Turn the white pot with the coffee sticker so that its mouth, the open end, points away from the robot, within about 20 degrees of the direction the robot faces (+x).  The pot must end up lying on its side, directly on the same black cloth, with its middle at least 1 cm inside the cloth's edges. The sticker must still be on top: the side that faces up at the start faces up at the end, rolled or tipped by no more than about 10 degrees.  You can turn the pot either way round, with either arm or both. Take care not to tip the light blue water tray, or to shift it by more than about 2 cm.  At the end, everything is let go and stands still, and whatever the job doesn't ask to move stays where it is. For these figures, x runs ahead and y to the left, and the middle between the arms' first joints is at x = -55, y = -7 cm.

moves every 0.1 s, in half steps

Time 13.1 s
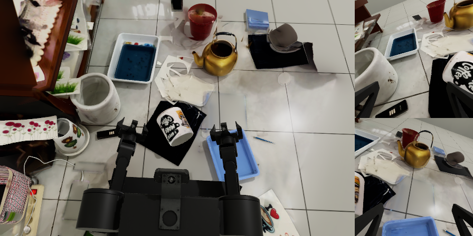C565 R557789373505535594596473505099e570786253 L446790378509536593594529480099e416786261

R494498502502498502500e500500504
R471488512504492506500e503500514
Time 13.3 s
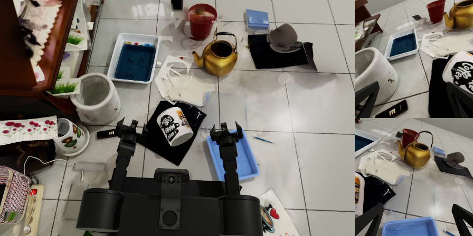C565 R556789373504534594596474505099e570786253 L446790378509536593594529480099e416786261

R443478521509486514500e508498528
R414464533515480519500e513498545
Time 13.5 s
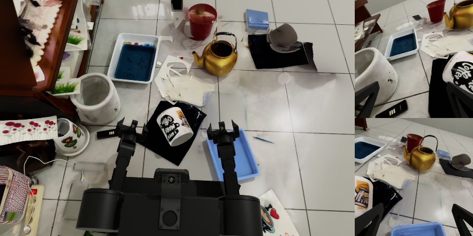C565 R550786375497530595598481509099e570786256 L446790378509536593594529480099e416786261

R396460538515474521500e517494559
R380460533513470525500e520492567
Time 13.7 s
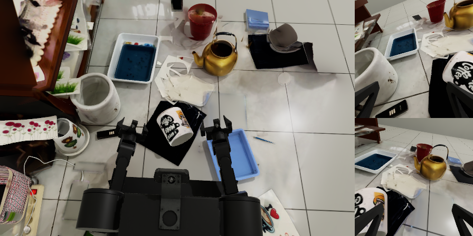C565 R539782379486524596598490517099e572785261 L446790378509536593594529480099e416786261

R369460527512468527500e522488575
R359464516510466528500e523482581
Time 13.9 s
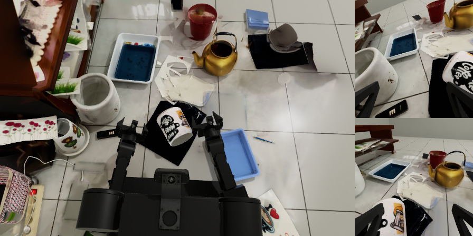C565 R526777381473518595596501527099e574784269 L446790378509536593594529480099e416786261

R358470506506466528500e523478585
R361484494499464526500e523472587
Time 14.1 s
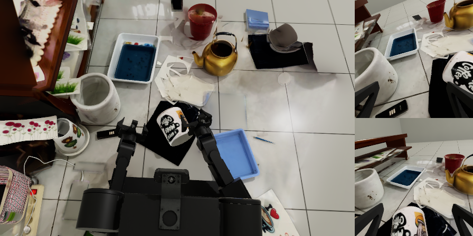C565 R511774381460512591591513538099e576782277 L446790378509536593594529480099e416786261

R371498485495466522500e521468589
R385516476491470519500e521462587
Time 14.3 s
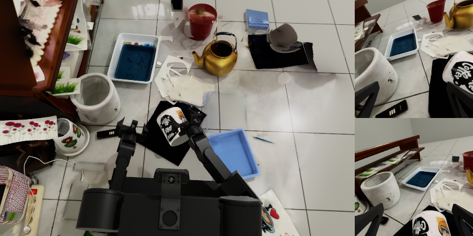C565 R498773380449510586585524547099e578779286 L446790378509536593594529480099e416786261

R398536470485472513500e519458585
R416556465480476505500e519454583
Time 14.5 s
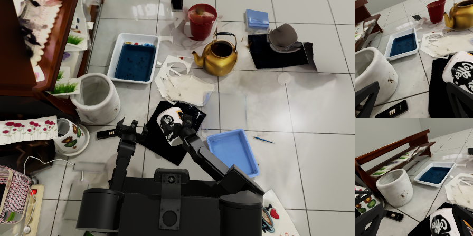C565 R488777376441512580578533553099e579775294 L446790378509536593594529480099e416786261

R440570463478482497500e516452577
R462584462477486491500e516450571
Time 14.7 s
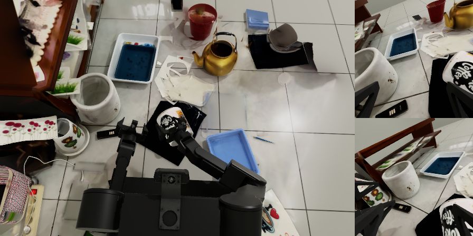C565 R482784372437518576575538553099e581770302 L446790378509536593594529480099e416786261

R486592463477490487500e516450565
R508598465477494481500e513450557
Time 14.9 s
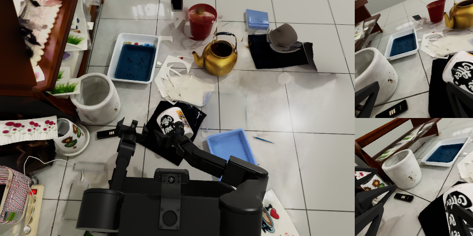C565 R481793368436528572575541551099e582765308 L446790378509536593594529480099e416786261

R527596472479498479500e513452551
R539590476483500477500e509454546
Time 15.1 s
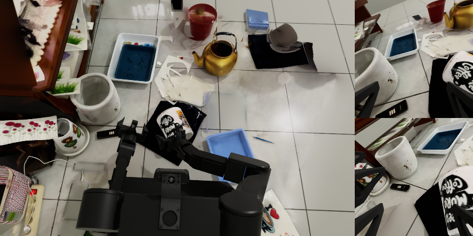C565 R484803365438538569578540548099e583761313 L446790378509536593594529480099e416786261

R549582481487504477500e508458540
R553572485489504477500e508464532
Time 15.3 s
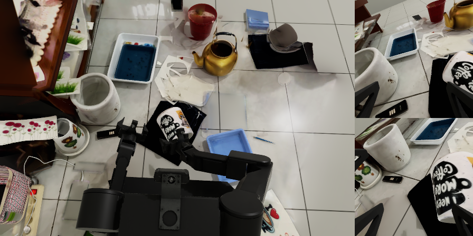C565 R488810363443546568582537544099e583757316 L446790378509536593594529480099e416786261

R551558489491502480500e507472524
R542540494493502486500e507478516
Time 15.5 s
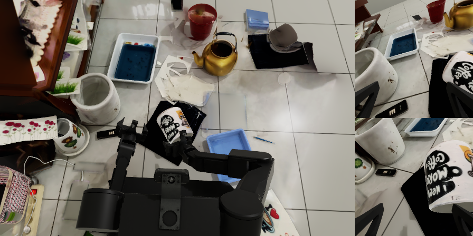C565 R492816362446551567584534542099e584755318 L446790378509536593594529480099e416786261

R532524500497502488500e505486510
R514510501e500492506
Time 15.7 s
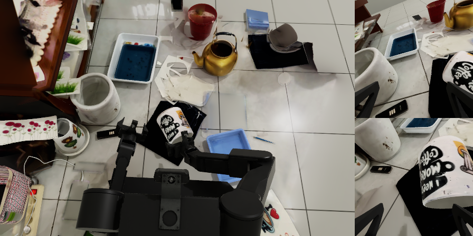C565 R495817362448554567585532541099e584754319 L446790378509536593594529480099e416786261

R506504502
R504502502
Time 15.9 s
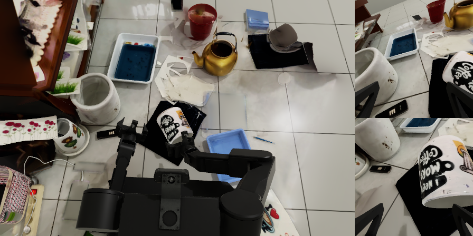C565 R495818361448554567586531541099e584753319 L446790378509536593594529480099e416786261

R504502502
R504502504
R504502504
R504500504
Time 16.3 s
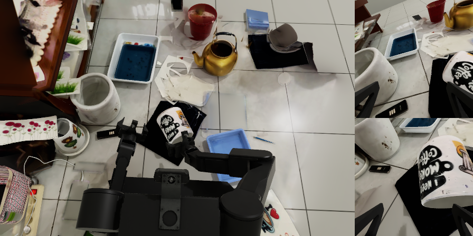C565 R495818362448554567586531541099e584753319 L446790378509536593594529480099e416786261

hold
hold
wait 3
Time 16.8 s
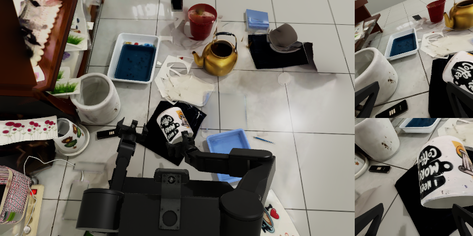C565 R495818362448554567586531541099e584753320 L446790378509536593594529480099e416786261

R502522500500500500460
R500542500500500500460
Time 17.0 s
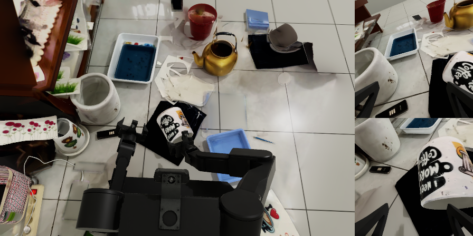C565 R496819363448553567586531542074e584753319 L446790378509536593594529480099e416786261

R500568502500502498462
R490582495498500500483
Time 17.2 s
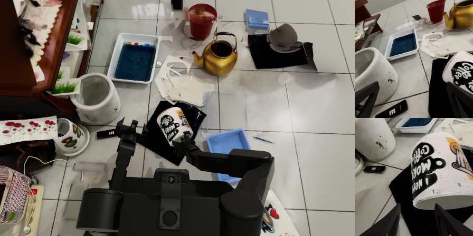C565 R497825364449553568586531541047e582755319 L446790378509536593594529480099e416786261

R481560491
R482554501
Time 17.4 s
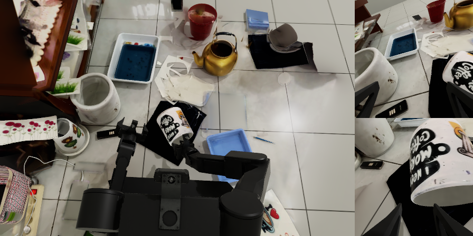C565 R497831364449553567586531541045e579758318 L446790378509536593594529480099e416786261

R479556511
R471562518
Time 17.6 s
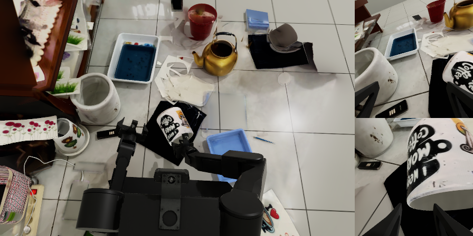C565 R495836366448553568586531541045e576760318 L446790378509536593594529480099e416786261

R471556512
R478536509
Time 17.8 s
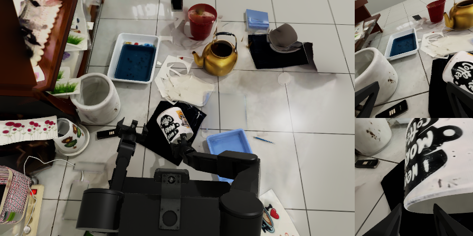C565 R494840368449553567586531541045e571761319 L446790378509536593594529480099e416786261

R479524511
R474518509
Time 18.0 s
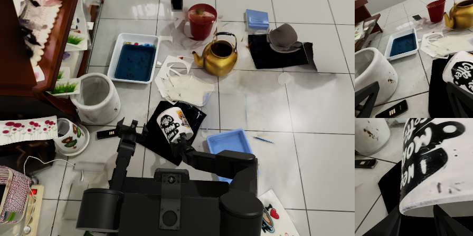C565 R493842370449553568586530541046e569762319 L446790378509536593594529480099e416786261

R471516512
R476512507
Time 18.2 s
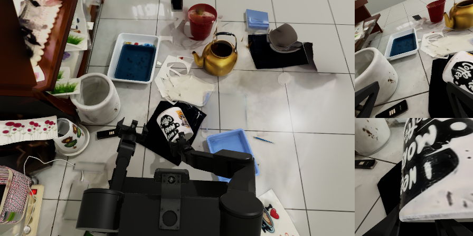C565 R492843371449553568586530541046e567762320 L446790378509536593594529480099e416786261

R478510505
R478508503
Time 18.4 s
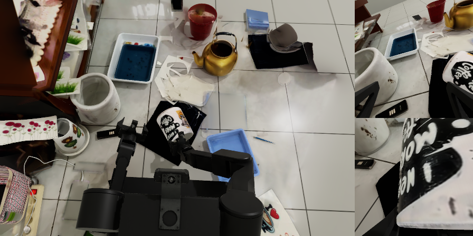C565 R491844372449553568586530541046e565763320 L446790378509536593594529480099e416786261

R476508505
R476508505
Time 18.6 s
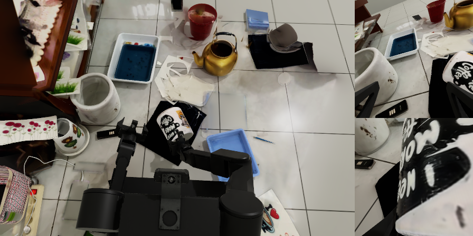C565 R490845373449553568586530541046e564763320 L446790378509536593594529480099e416786261

R476506505
R478504503
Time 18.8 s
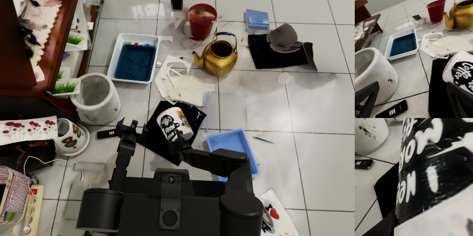C565 R490846374449554568586530541046e562763320 L446790378509536593594529480099e416786261

R480502499
R482500495
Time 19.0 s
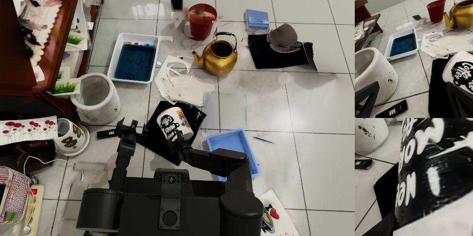C565 R489846374449554568586529541046e562763321 L446790378509536593594529480099e416786261

R484498495
R482498495
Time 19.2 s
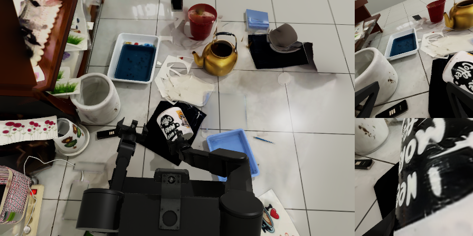C565 R489846374449554567586529541046e562763321 L446790378509536593594529480099e416786261

R484498497
R488498497
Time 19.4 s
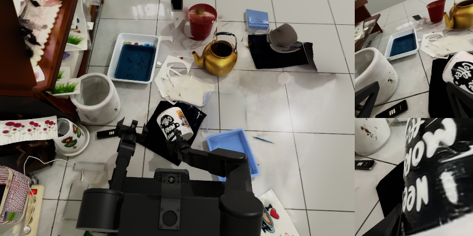C565 R487845374448553567586530542046e561763321 L446790378509536593594529480099e416786261

R498502496
R502504496
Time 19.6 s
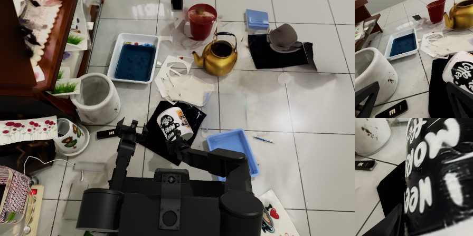C565 R487845374448553567586530542046e561763321 L446790378509536593594529480099e416786261

R502504498
hold
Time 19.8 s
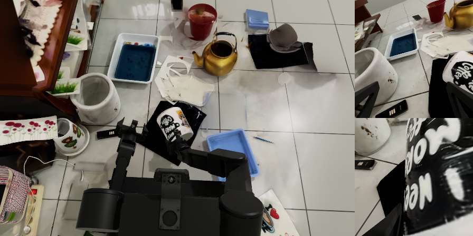C565 R487846373449553567586531541046e561764320 L446790378509536593594529480099e416786261

hold
hold
hold
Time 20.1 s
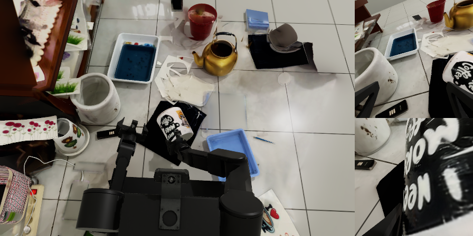C565 R487846374449553567586531541046e561764320 L446790378509536593594529480099e416786261

R500500500500498500460
R500500500500498500460
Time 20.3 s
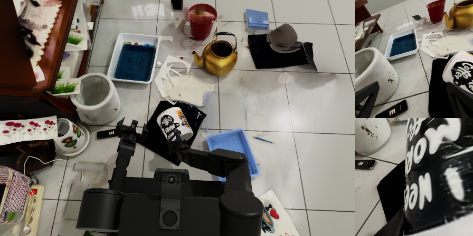C565 R486846373447553567585532542023e560764320 L446790378509536593594529480099e416786261

R502498502500500498470
R508502504500502496486
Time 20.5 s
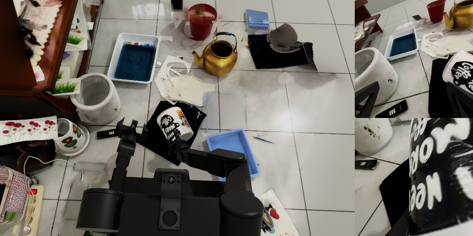C565 R486845373447553566585532542015e560764320 L446790378509536593594529480099e416786261

R508502504500500498486
R508500504500500498486
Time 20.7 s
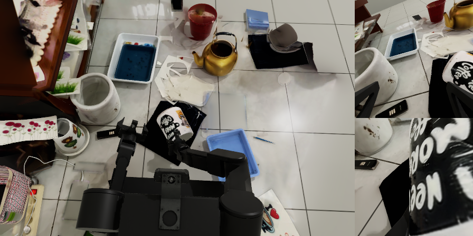C565 R486845373447553566585532542015e560764321 L446790378509536593594529480099e416786261

R514498497498492496490
R518496491496484496490
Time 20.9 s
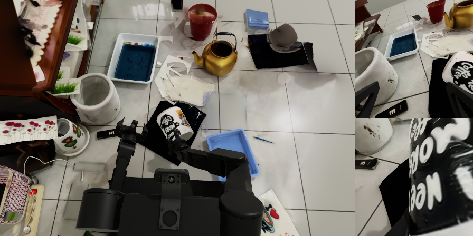C565 R486845373446554564584532544015e561763321 L446790378509536593594529480099e416786261

R527492484496472496490
R527494472496464494490
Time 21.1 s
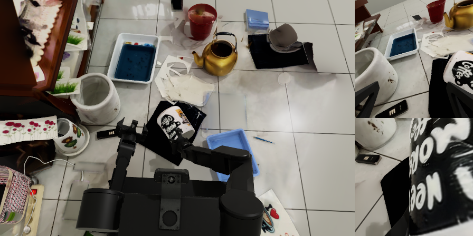C565 R490844373441556558580532551015e565760323 L446790378509536593594529480099e416786261

R526496465498462496490
R520498457500462498490
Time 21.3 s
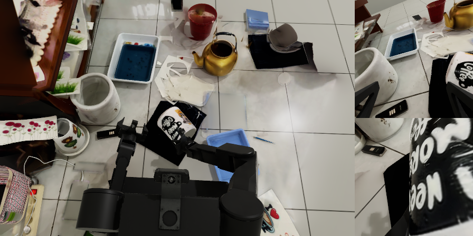C565 R493844370435557550574531560015e569757324 L446790378509536593594529480099e416786261

R520500455500462500490
R518500455500460500490
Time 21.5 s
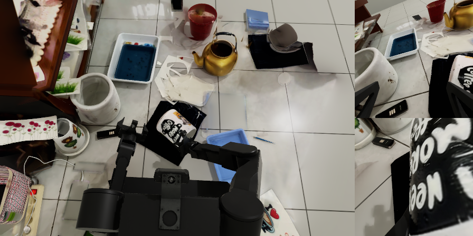C565 R495844367430556544567532567015e571755325 L446790378509536593594529480099e416786261

R522502459500460498490
R526500463500462498490
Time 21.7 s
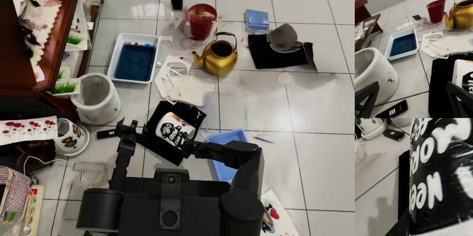C565 R497844362423556531555532577015e572753326 L446790378509536593594529480099e416786261

R528502462502464498490
R528502462502464498490
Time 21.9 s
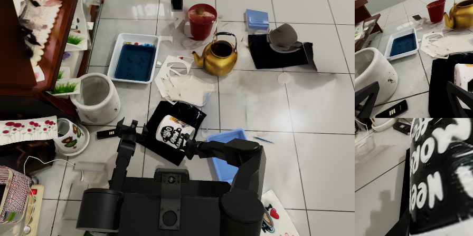C565 R500844359420556522545531584015e573751327 L446790378509536593594529480099e416786261

R526502463500462498490
R528500464500462498490
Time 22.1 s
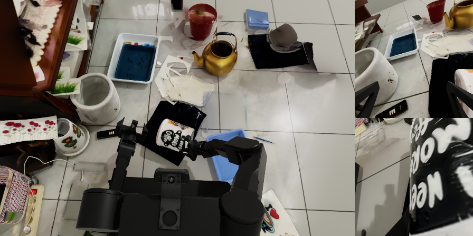C565 R502844356418556514536531588015e573750328 L446790378509536593594529480099e416786261

R526504470502466498490
R519504475502470498490
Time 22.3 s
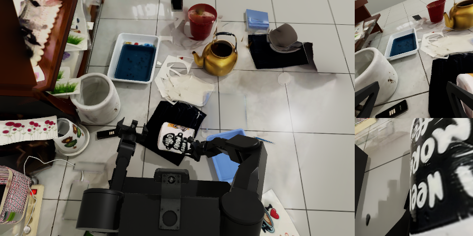C565 R506844352417556503524531592015e572748330 L446790378509536593594529480099e416786261

R507504478500474500490e492506498
R497504482500482500490e498510494
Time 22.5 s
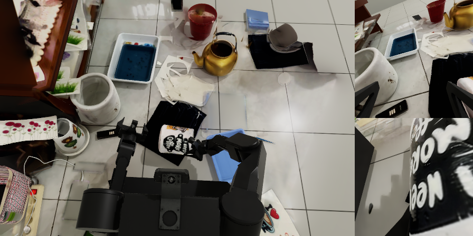C565 R508844352418557497516529594015e572748330 L446790378509536593594529480099e416786261

R495506482496492504490
R497506476498488504490
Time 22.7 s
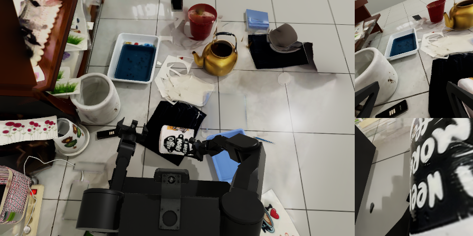C565 R509844351417555495515530594015e571749329 L446790378509536593594529480099e416786261

R499508480500484502490
R499506478498482502490
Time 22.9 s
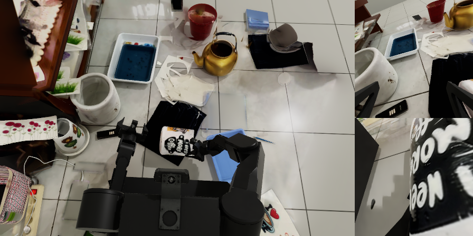C565 R510844350416554493511530595015e570749330 L446790378509536593594529480099e416786261

R497506478498482502490
R497506478498484500490e488510499
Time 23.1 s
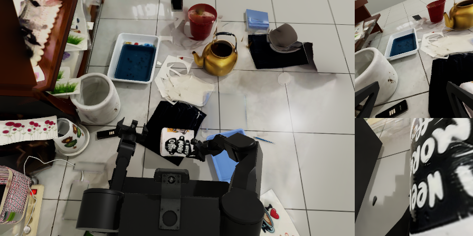C565 R511845349416553490508530595015e569750330 L446790378509536593594529480099e416786261

R493506482498490500490e496508496
R487504485
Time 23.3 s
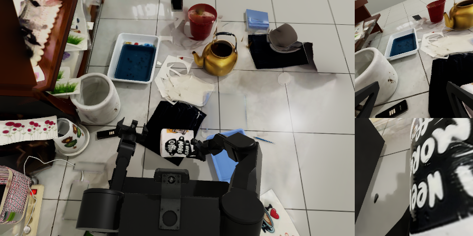C565 R511845349417554487504530595015e569750330 L446790378509536593594529480099e416786261

R487504485
R489504485
